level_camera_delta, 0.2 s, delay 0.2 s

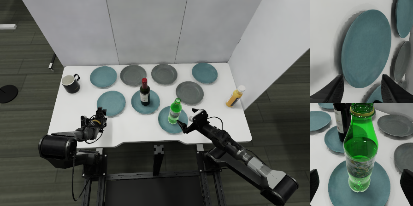R 177 838 390, -55 46 70, 79 1 62, 100. L -270 943 444, 7 66 75, 6 -75 66, 43. Camera 1032, 2 87 49, 100 -2 0

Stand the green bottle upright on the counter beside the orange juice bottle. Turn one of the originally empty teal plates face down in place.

R502506498498500498501 L500504498498500501499
